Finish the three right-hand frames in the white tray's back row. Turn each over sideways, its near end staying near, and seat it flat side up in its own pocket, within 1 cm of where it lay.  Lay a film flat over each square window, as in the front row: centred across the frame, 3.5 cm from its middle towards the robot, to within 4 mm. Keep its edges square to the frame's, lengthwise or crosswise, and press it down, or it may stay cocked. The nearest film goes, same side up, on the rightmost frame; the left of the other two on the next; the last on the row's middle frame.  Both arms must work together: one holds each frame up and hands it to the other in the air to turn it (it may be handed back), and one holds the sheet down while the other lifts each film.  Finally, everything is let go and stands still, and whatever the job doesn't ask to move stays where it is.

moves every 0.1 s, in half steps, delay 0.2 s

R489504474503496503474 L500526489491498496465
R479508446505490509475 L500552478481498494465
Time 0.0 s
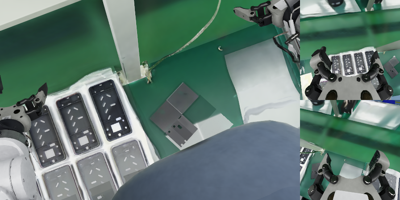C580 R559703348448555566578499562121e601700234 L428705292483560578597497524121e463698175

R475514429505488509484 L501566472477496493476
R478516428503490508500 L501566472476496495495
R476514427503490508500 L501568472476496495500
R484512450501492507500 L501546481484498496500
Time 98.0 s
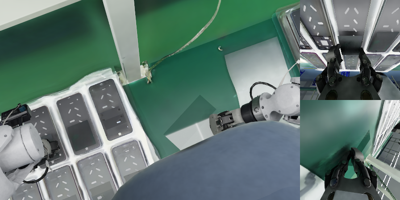C580 R542767277431570481430429488000e635667261 L432757259497600501592502539052e403651198

R513516490
R513516490
R513516490
R513516490
R513516490
R513516490
R513516490 L500514500
R513516490 L500528500
R513516490 L502530496
R513516490 L502524496
R513516490 L502514496
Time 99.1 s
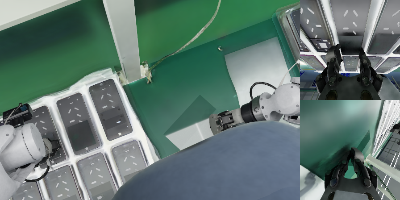C580 R542767277431570481430429488000e635667261 L432759260498600502592501539052e403653199

R513516490 L500510496
R513516490 L500506496501500498514
R513516490 L500504496501500498509
R513516490 L499500497498500499505
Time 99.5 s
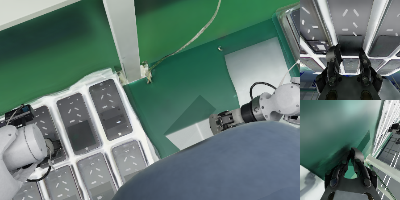C580 R542767277432570481430429488000e635667261 L433762260498600502592501539053e404654200

R513516490
R513516490
R513516490
R513516490 L495486507
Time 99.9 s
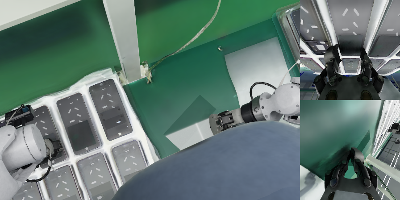C580 R542767277432570481430429488000e635667261 L433762260499600502592501539061e404654200

R513516490 L491470516
R513516490 L493476517502500501473
R513516490 L496490509502500501473
R513516490 L498500499500500500483
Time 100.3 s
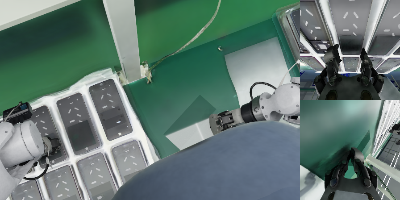C580 R542767277432570481430429488000e635667261 L432760261499600501592501539061e404653200

R513516490
R513516490
R513516490
R513516490
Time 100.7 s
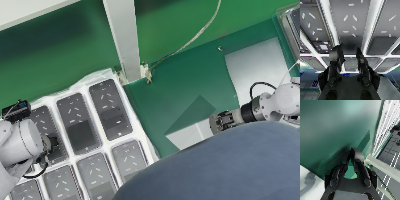C580 R542767277432570481430429488000e635667261 L432759262499600502592500539034e404653200

R513516490 L500512500
R513516490 L500524500
R513516490e499496508 L502522496
R513516490e498494510 L503514493
R507504494 L502506494
R501494498 L502504496
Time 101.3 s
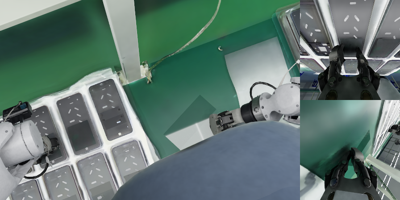C580 R542767277432571481430429488000e635666261 L431762262499600502592501539034e404654201

R503466499 L503486499
R505440498 L501468503
R522422509501498503540 L500434504500500500540
R542420519502498501540 L500408506502500501540
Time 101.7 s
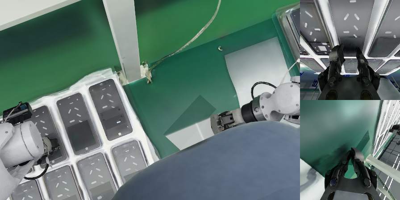C580 R543763276434572481428431489000e636663262 L432761261499600501592501539034e404653200

R558422526501500498540 L501394509502500501540
R560420527501500498531 L501392509502500501520
R541452517503500499518 L499432508504502502509
R516484509503500499508 L499476508
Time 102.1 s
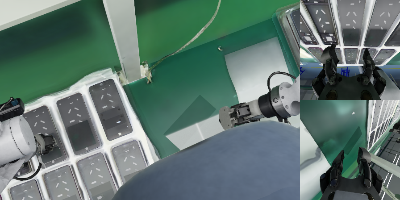C580 R551747280433572480429431489046e642650262 L432743261499600500592501539081e401646197

hold
R497500497
R498500495
R498500495
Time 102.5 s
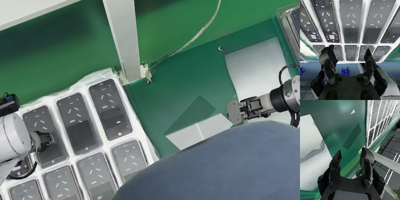C580 R555743282433572481428431488059e644644261 L432737262498600502592501539086e399642196

R497500497
hold
hold
hold
hold
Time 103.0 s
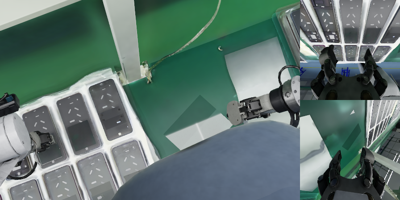C580 R554743282433572481429431488059e644644261 L432738262498600502592501539086e399642196

hold
hold
hold
hold
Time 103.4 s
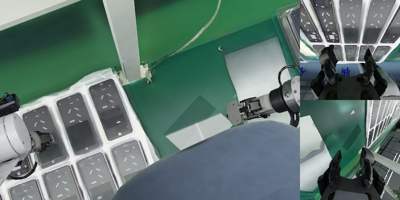C580 R554743281433572481429431488059e644644261 L432738262498600502592501539086e399642196

hold
hold
hold
hold
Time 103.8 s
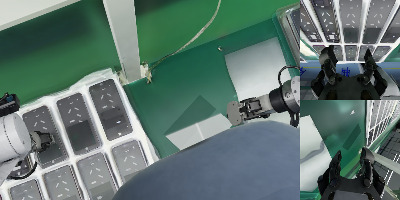C580 R554743281433572481429431488059e644644261 L432738262498600502592501539086e399642196

done
